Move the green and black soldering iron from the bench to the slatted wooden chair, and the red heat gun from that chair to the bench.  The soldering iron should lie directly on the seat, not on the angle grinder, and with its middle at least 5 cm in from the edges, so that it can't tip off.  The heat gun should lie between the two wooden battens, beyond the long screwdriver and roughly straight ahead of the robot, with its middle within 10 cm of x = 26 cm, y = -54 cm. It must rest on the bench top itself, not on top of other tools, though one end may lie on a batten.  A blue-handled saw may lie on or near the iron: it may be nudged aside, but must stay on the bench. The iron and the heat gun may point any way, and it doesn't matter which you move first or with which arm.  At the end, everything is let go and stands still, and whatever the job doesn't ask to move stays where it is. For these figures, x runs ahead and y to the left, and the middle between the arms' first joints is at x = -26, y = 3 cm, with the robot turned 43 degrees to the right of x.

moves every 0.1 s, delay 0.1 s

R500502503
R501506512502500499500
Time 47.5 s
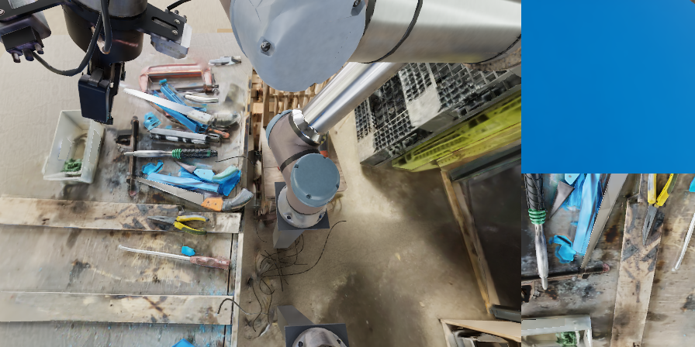C566 R438576317451587498502499400087 L446578102416553494506499400087

R503513526504501497500
R506522542507501495500
R511532560509502492500
R518541576511502490500
R529550591511502487500
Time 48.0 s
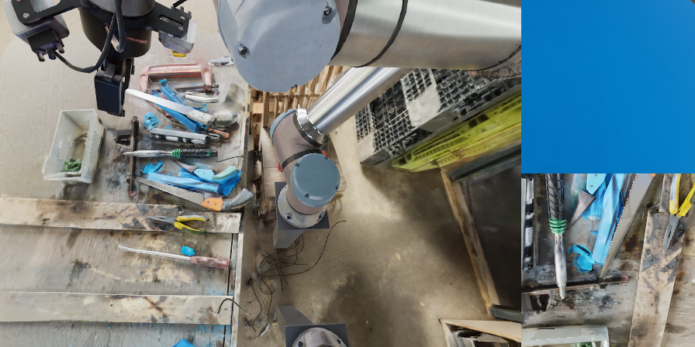C566 R440582328455589504501505400087 L446578102416553494506499400087

R541557602511502485500
R556563609510502483500
R547549584507501486500
R560552584505501485500
R573555583503501484500
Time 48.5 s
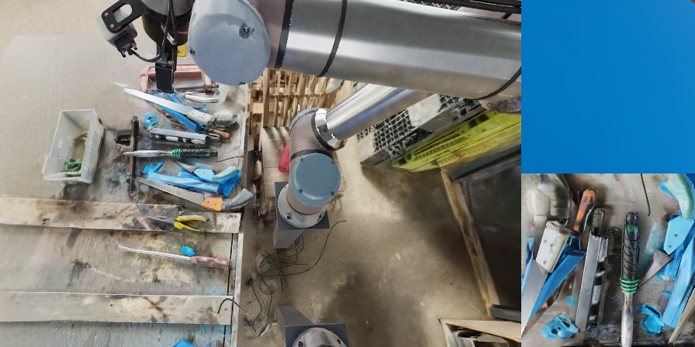C566 R453598357470594515500515401087 L446578102416553494506499400087

R590561586501501483500
R575549567500501486500
R587552563498501486500
R596553555496500487500
R610557550494500487500
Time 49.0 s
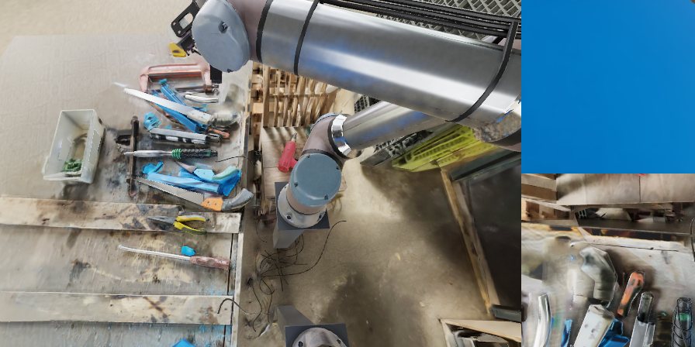C566 R477614379485598515502516401087 L446578102416553494506499400087

R589545536495500490500
R593546528493500491500
R593544519493500492500
R596545513491500493500
R594543506491500494500
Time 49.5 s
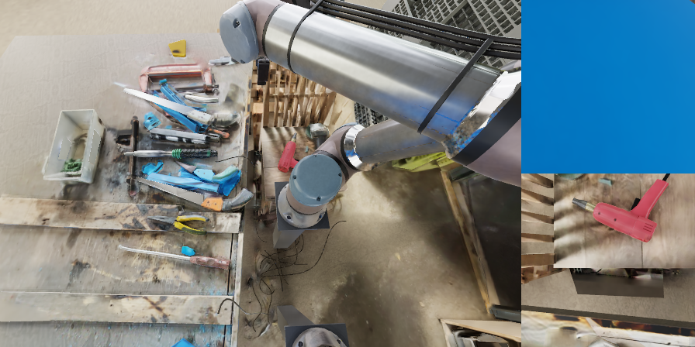C566 R506629389496600509503509400087 L446578102416553494506499400087

R585538500491500495500
R570531496493501497500
R551523495495501498500
R533515496496500499500
R519509497
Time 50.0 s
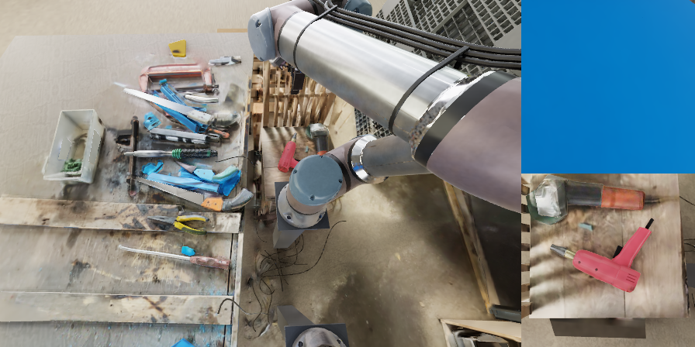C566 R528638389500600501503501400087 L446578102416553494506499400087

R510505498
R504502499
R502501499
hold
hold
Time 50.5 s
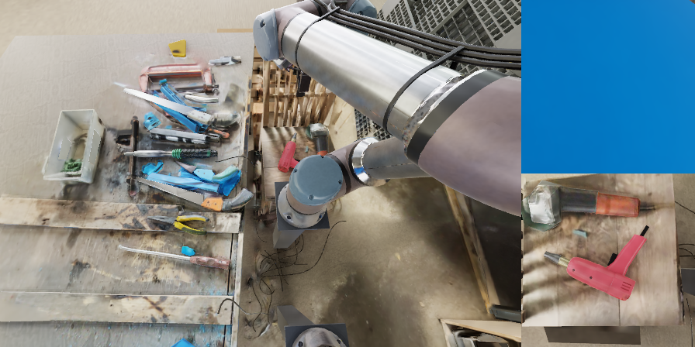C566 R530640388500600500504500400087 L446578102416553494506499400087

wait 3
R499501502501501500500
R498504505500504500500
R497510511500508500500
R495517517499513500500
R494525524499519500500
R492533530498524500500
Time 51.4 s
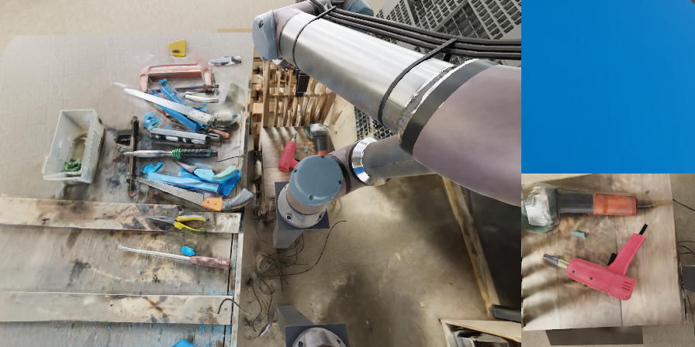C566 R530642390500600499498499400087 L446578102416553494506499400087

R492542535498530500500
R492551539498534500500
R493560541497538500500
R495569542497542500500
R497577541496545499500
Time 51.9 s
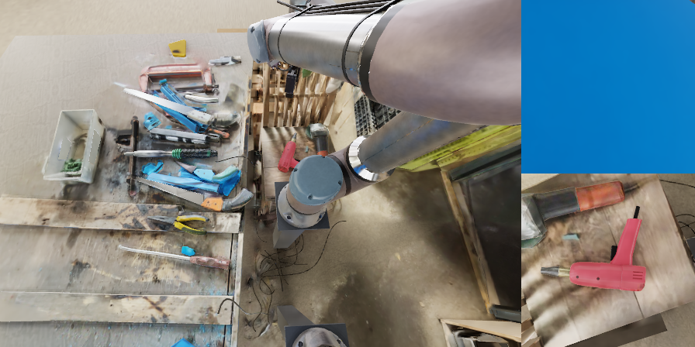C566 R528657402499600496463496407087 L446578102416553494506499400087

R500585539496547499500
R503592535496549498500
R506598530496550498500
R509602523495551497500
R512605517495552497500
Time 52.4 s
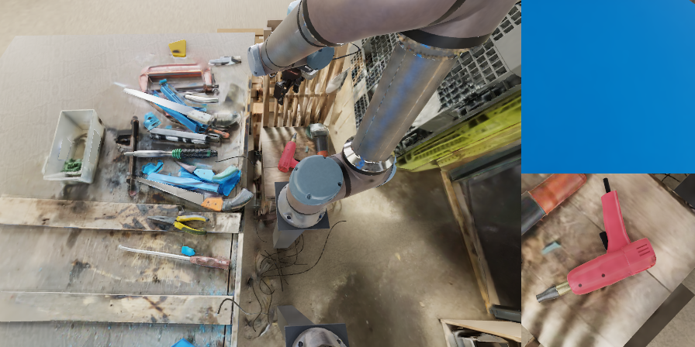C566 R528684413498600492423494436087 L446578102416553494506499400087

R514606509495551497500
R516605502495550497500
R518602496495549496500
R519598490495547496500
R519592485495544496500
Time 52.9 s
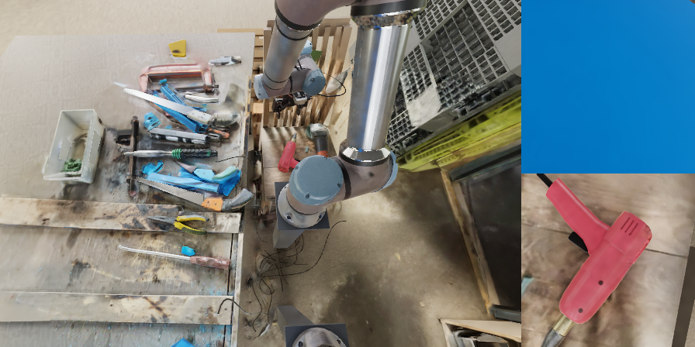C566 R533715414497599488401495484087 L446578102416553494506499400087

R518585481495540496500
R517577479496536497500
R515567478496532497500
R513556479497527497500
R511544482497522498500
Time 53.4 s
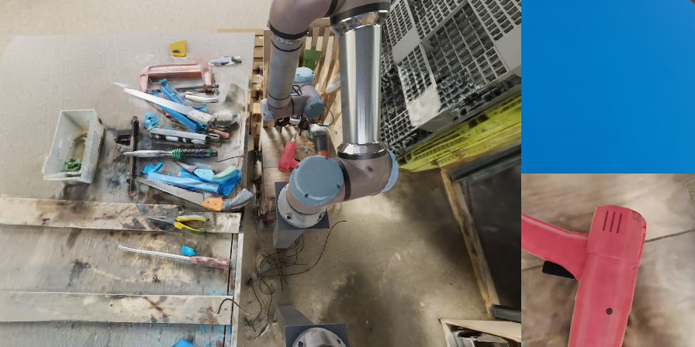C566 R538739408495599485403498523087 L446578102416553494506499400087

R508532487498516498500
R505520492499510499500
R503512496499506500500
R501506498500503500500
R500503500
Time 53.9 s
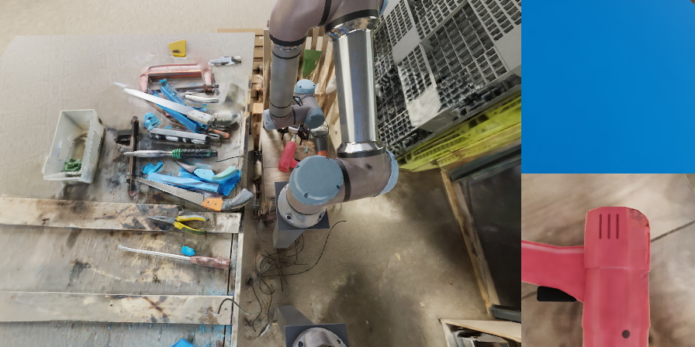C566 R540747405494598483407500536087 L446578102416553494506499400087

hold
hold
hold
hold
hold
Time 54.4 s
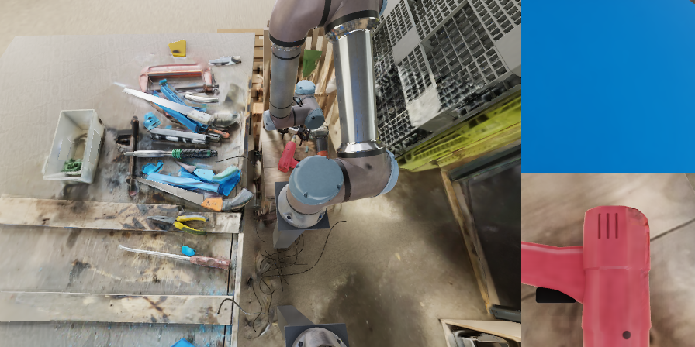C566 R540747405494598484407500536087 L446578102416553494506499400087

R499505498
R499511496
R498516494
R498520493
R497522492
R497523492
R497523491
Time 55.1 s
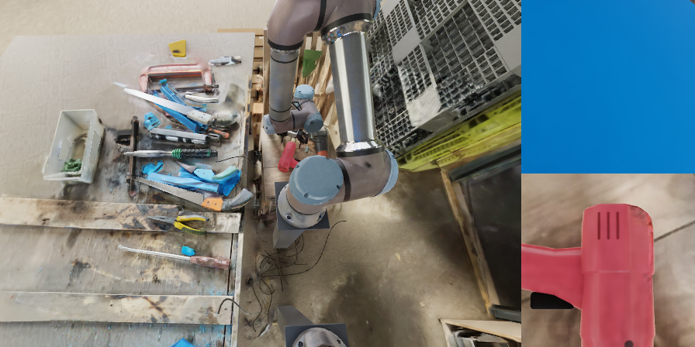C566 R540752403494598484407500536087 L446578102416553494506499400087

R497523491
R498518493
R498518493
R498519494
R498520493
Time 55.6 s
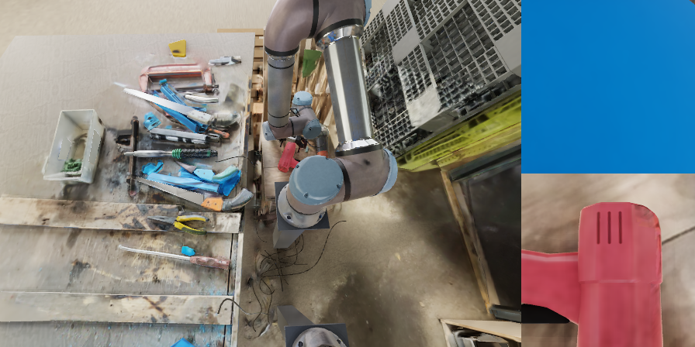C566 R539759401494598484407500536087 L446578102416553494506499400087

R497522493
R497523493
R497519494
R498518494
R498517495
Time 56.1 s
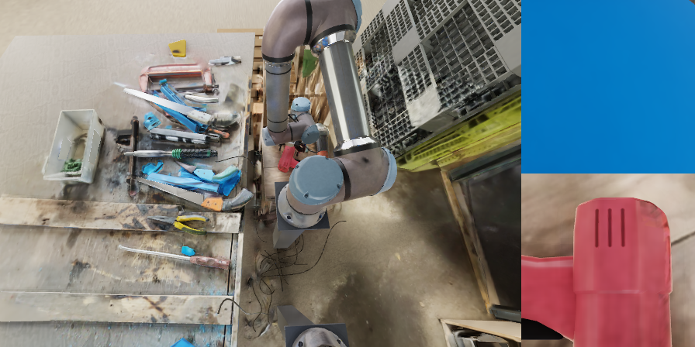C566 R538765399494598484407500536087 L446578102416553494506499400087

R498515495
R498514496
R499511496
R499509497
R499506498
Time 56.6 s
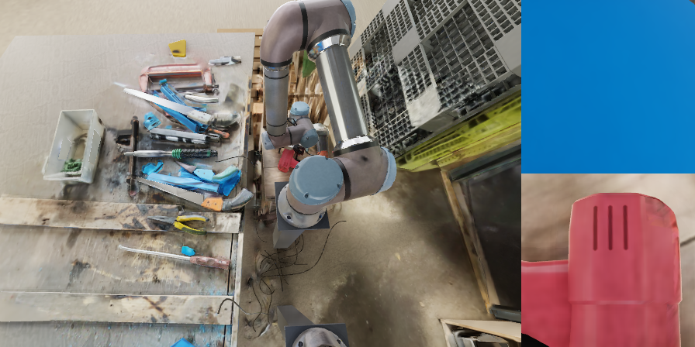C566 R538769398494598484407500536087 L446578102416553494506499400087

R499504499
R499502499500500500460
R500501499500500500460
R500500500500500500460
hold
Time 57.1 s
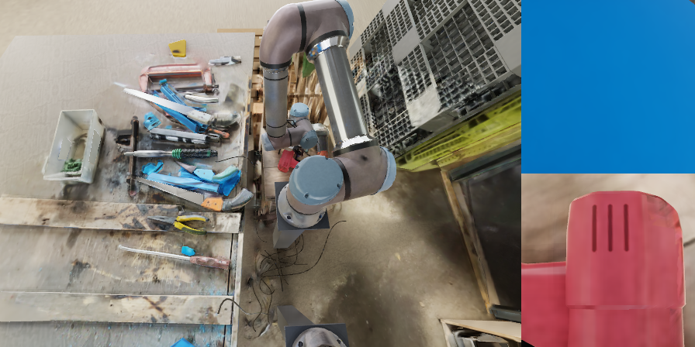C566 R538770397494599484407500536077 L446578102416553494506499400087

R500500500500500500460
R500500500500500500460
R500500500500500500460
R500500500500500500460
R500500500500500500460
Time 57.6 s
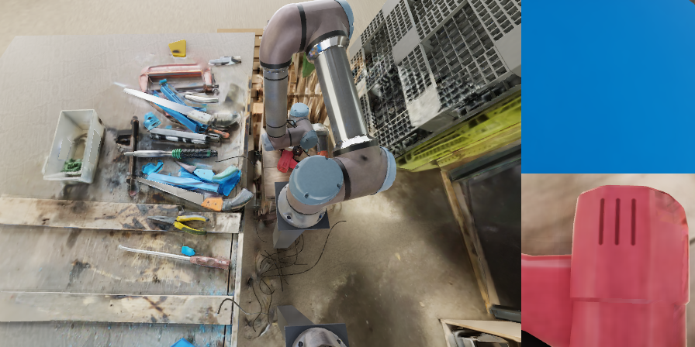C566 R538770397494599484407500536060 L446578102416553494506499400087

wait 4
R500494500
R500488500
R500482500
R500477501
R500475501
R500474501
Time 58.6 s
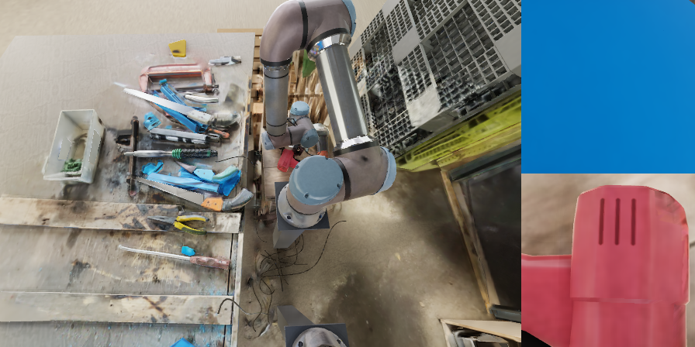C566 R538766397494598484407500536060 L446578102416553494506499400087

R500474501
R500480501
R500486501
R500491501
R500495501
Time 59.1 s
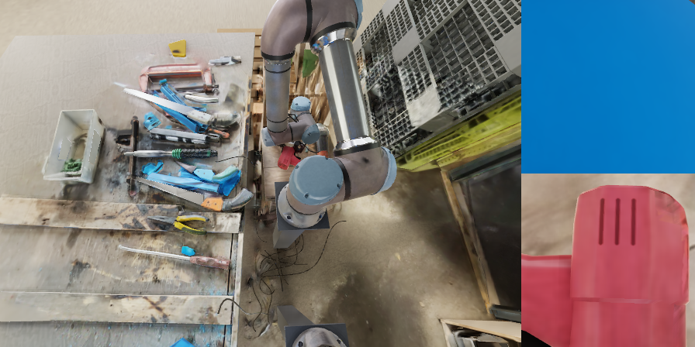C566 R538760397494598484407500536060 L446578102416553494506499400087

R500497501
hold
hold
hold
hold
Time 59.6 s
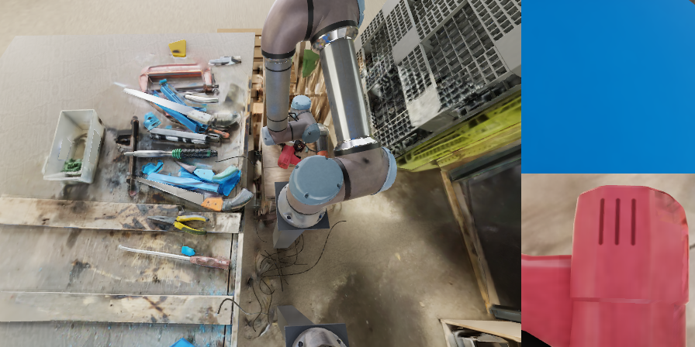C566 R538759398494599484407500536060 L446578102416553494506499400087

hold
R499498502
R497489507
R494475513
R490456522
R486437529
R483418532
R481401531
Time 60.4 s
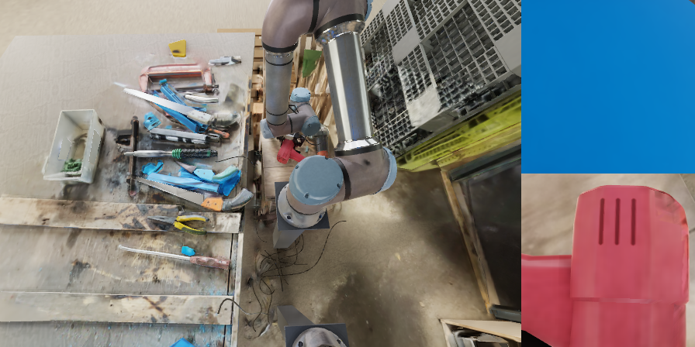C566 R535748403494599484407500536060 L446578102416553494506499400087

R480386527
R481374519
R486400511
R488395502
R491391492
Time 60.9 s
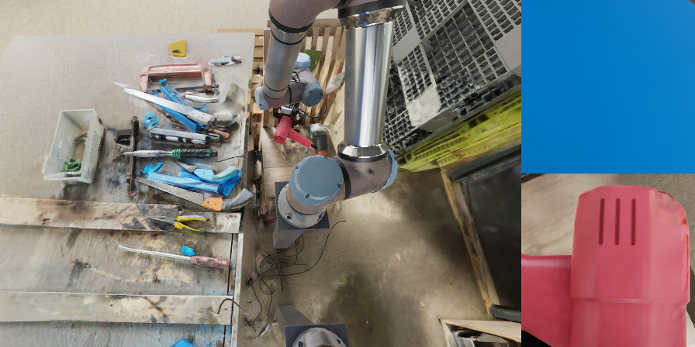C566 R530715410494599484407500536060 L446578102416553494506499400087

R493382483
R495377473
R499379463
R502388456
R505401453
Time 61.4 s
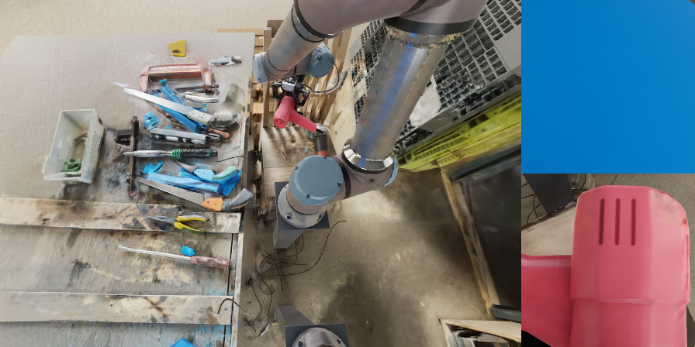C566 R528680404494599484407500536060 L446578102416553494506499400087

R506417454
R506435459
R505454468
R504471478
R502484487
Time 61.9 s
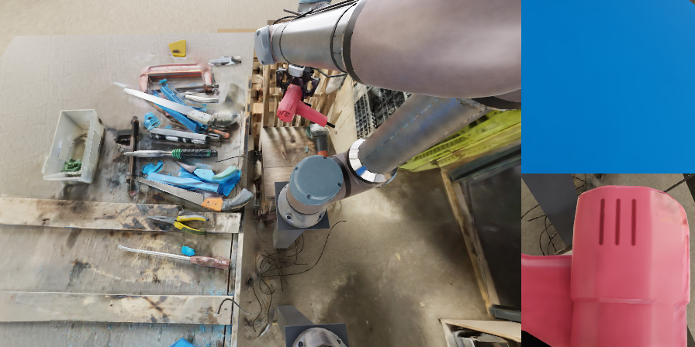C566 R530659393494599484407500536060 L446578102416553494506499400087

R501492493
R500496496
R500498498
hold
hold
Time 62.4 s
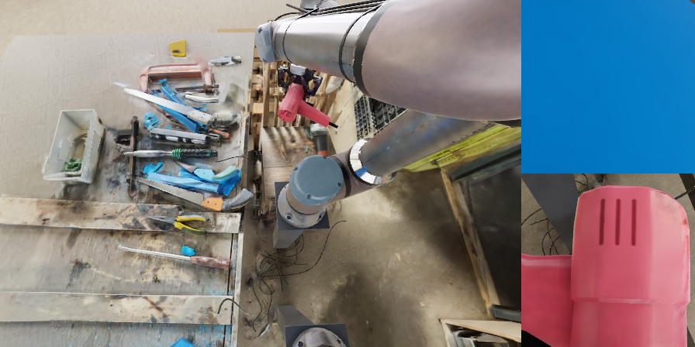C566 R530657391494599484407500536060 L446578102416553494506499400087

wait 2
R496500502500499500490
R486498508500496500490
R470495517500492500490
R449491527500486500490
R424488536500481500490
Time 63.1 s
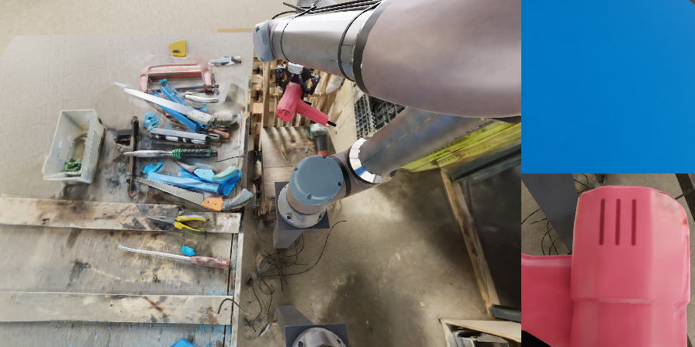C566 R526656393494598484405500533060 L446578102416553494506499400087

R398486540500475500490
R371486540500470500490
R393490530500475500490
R373491522500472500490
R351494511500468500490
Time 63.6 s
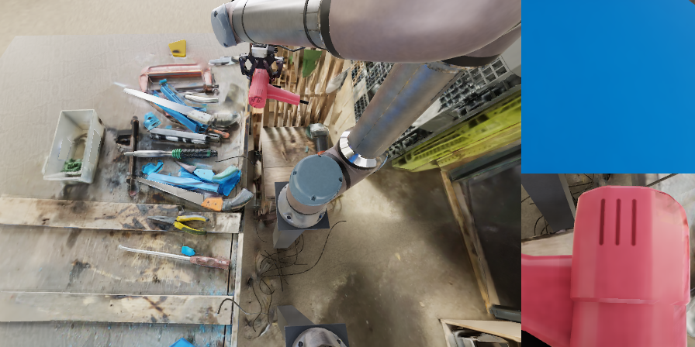C566 R495652404499598483400500507060 L446578102416553494506499400087

R377496505500474500490
R350498491500469500490
R388500489500477500490
R359503472500472500490
R392503475500479500490
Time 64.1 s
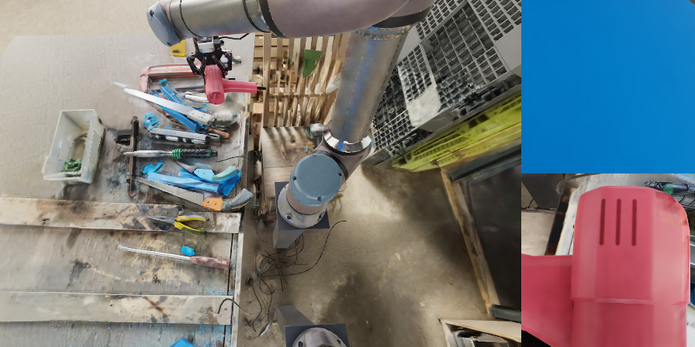C566 R455651404504598483402500478060 L446578102416553494506499400087

R360507452500472500490
R392507459500478500490
R362511432500471500490
R395510444500478500490
R369515413500471500490
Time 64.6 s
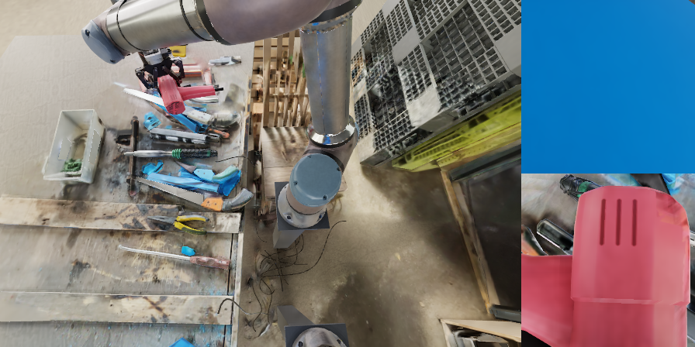C566 R417653391508598484411500454060 L446578102416553494506499400087

R400513429501478500490
R379519395501472500490
R408516416501478500490
R392522381500472500490
R420518406500479500490
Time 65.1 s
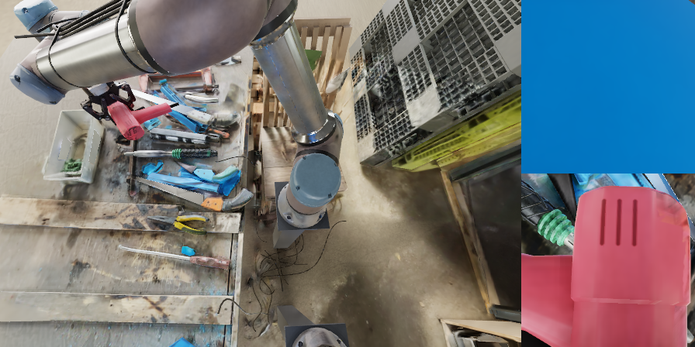C566 R384657365512599487426500433060 L446578102416553494506499400087

R408524371500473500490
R433520398500480500490
R426526366500475500490
R446521396500481500490
R444527367500476500490
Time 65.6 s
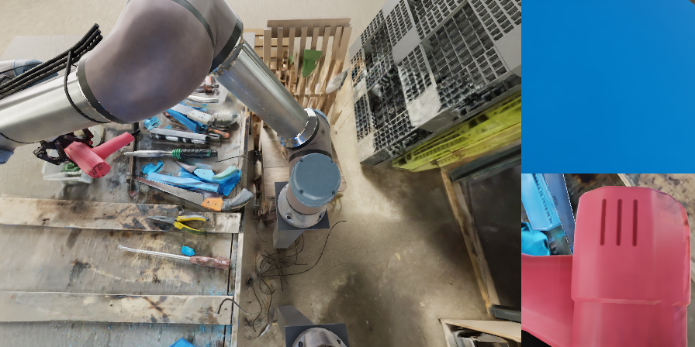C566 R360663330514599490445500417060 L446578102416553494506499400087

R460521397500482500490
R460526372500478500490
R472521402500484500490
R474525383500481500490
R479527374501480500490
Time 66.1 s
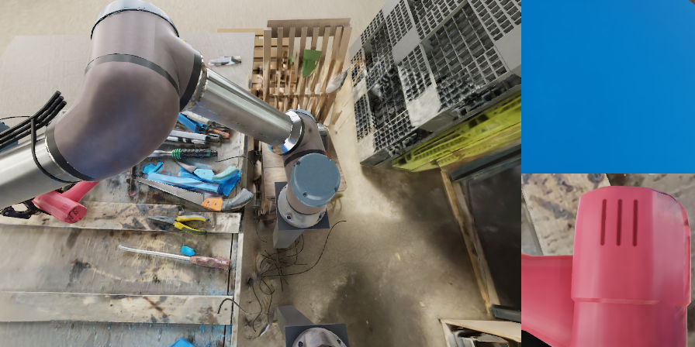C566 R348670296516598493462500407060 L446578102416553494506499400087

R485523399501484500490
R489523398501484500490
R494521412500486500490
R497517428500488500490
R498512450500492500490
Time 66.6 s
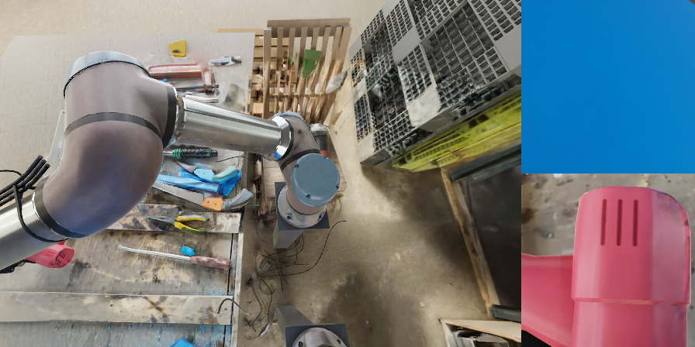C566 R344676265517599497478500402060 L446578102416553494506499400087

R499508470500495500490
R499505485
R499504493
R500503497
R500502499
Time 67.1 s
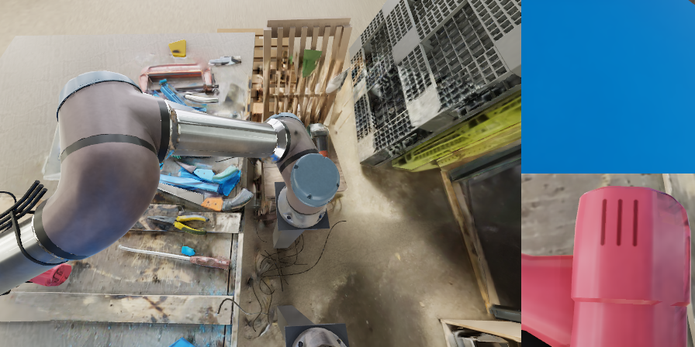C566 R344678258517599497482500402060 L446578102416553494506499400087

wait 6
R500506500
R500512500
R500518500
R500522501
R500520501
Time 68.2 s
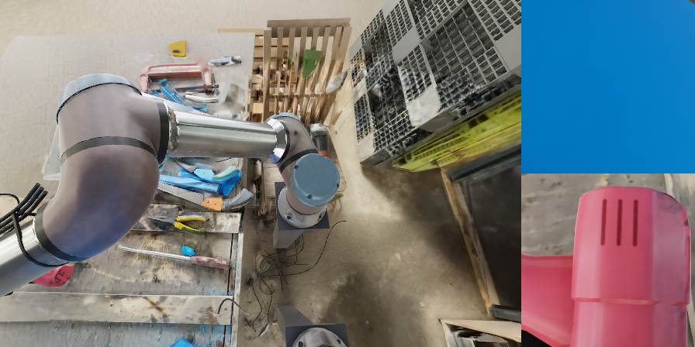C566 R344681258517599497483500401060 L446578102416553494506499400087

R500519501
R501519501
R501519501
R501519501
R501517501
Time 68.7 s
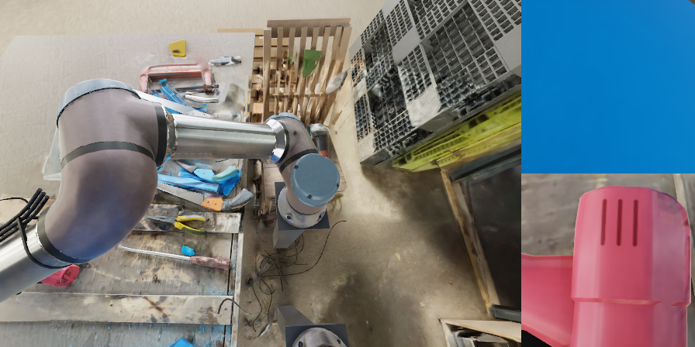C566 R344686258517599497483500401060 L446578102416553494506499400087

R500516500
R500512500
R500510500
R500507501
R501504501
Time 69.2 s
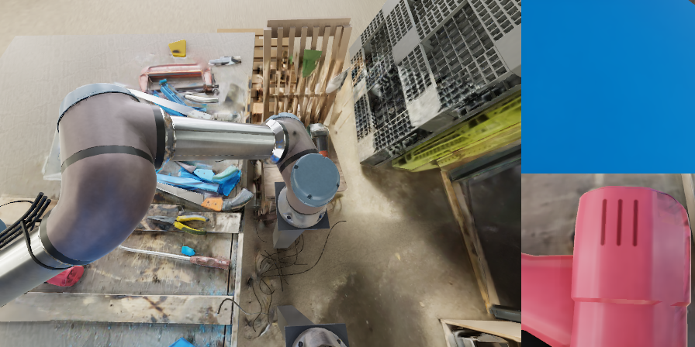C566 R343690258517599497483500401060 L446578102416553494506499400087

R501503501500500499520
R501502501500500499520
R501501501500500499520
R500500500500500500520
R500499500500500500519
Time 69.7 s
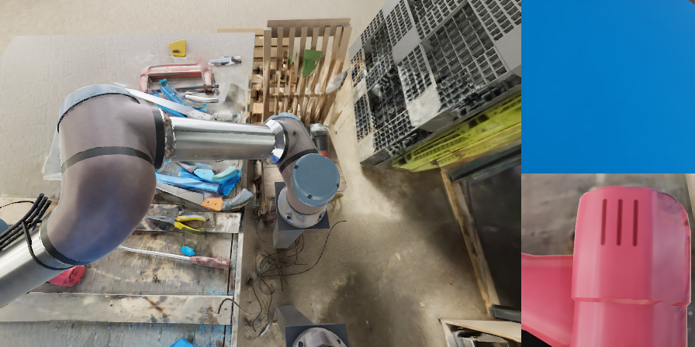C566 R344691258517598497483500401075 L446578102416553494506499400087

hold
hold
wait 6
R498493500
R497487500
R496482500
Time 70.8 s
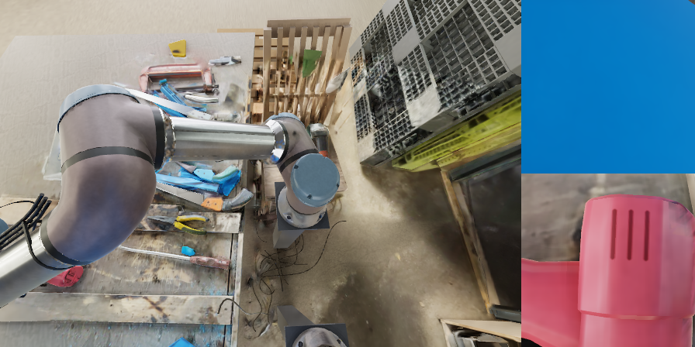C566 R344691258518598498483501401079 L446578102416553494506499400087

R495477500
R495475500
R495477501
R495477501
R495476501
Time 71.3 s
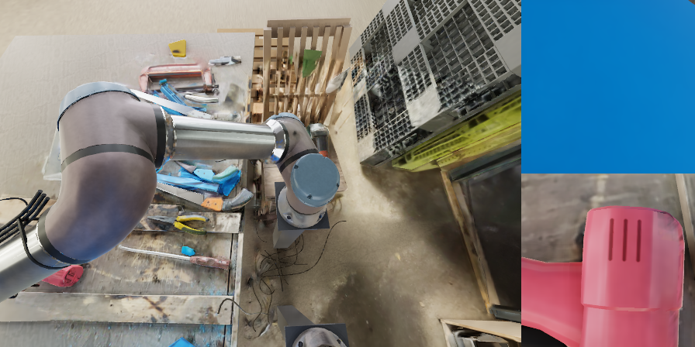C566 R343686258518598498483501401079 L446578102416553494506499400087

R495475501
R495474501
R495474501
R495477501
R496483500
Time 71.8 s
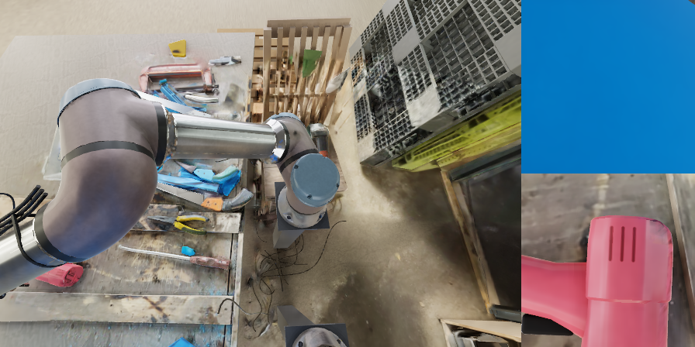C566 R342678258518598498483501401079 L446578102416553494506499400087

R497488500
R498493500
R499495500
R499497500
hold
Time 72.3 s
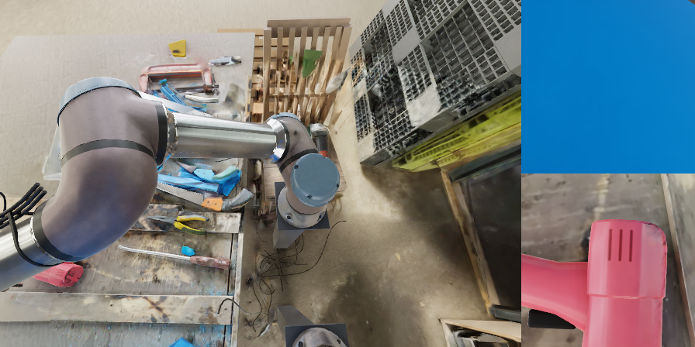C566 R341675258517598497483500401079 L446578102416553494506499400087

hold
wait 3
R501499505
R503495517
R507489536499499502500
R513481560499498503500
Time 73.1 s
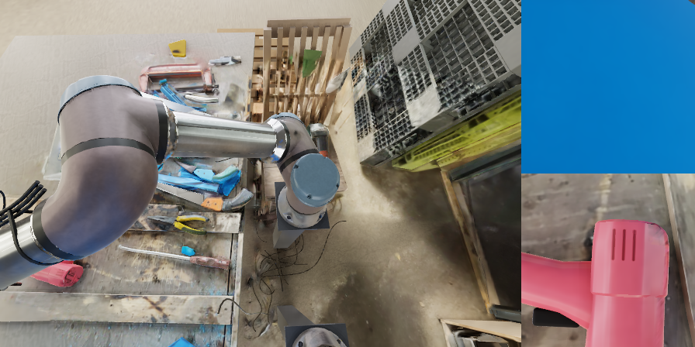C566 R341675260517598497483500401079 L446578102416553494506499400087

R521474584499496504500
R532469605499495505500
R546466622499495506500
R540473598499496504500
R553473605499496505500
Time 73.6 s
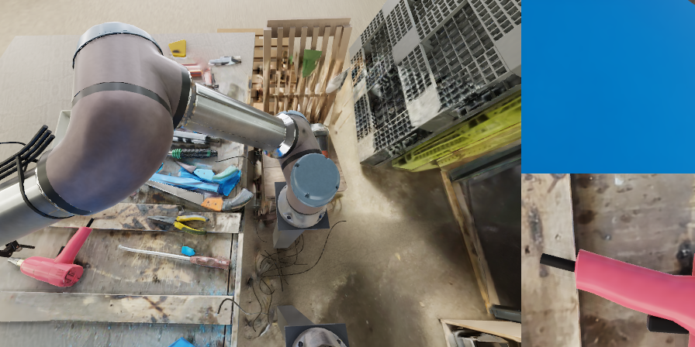C566 R349666289512599496487498401079 L446578102416553494506499400087

R566475610500495505500
R556481588500496504500
R571481597500495505500
R585483600501495505500
R571488579501496504500
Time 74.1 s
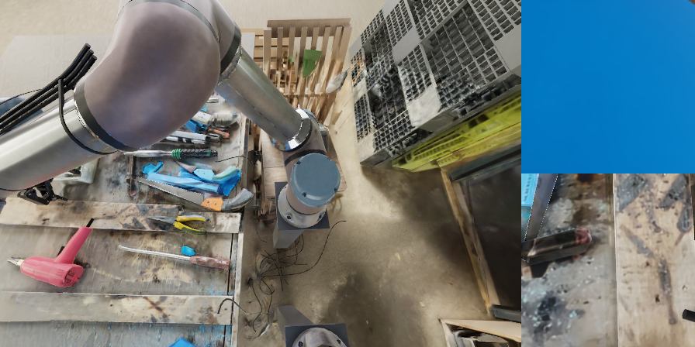C566 R368659318508600497492497400079 L446578102416553494506499400087

R584490582501496504500
R593493580501495504500
R603496580502495504500
R583498561502496504500
R583501554502496503500
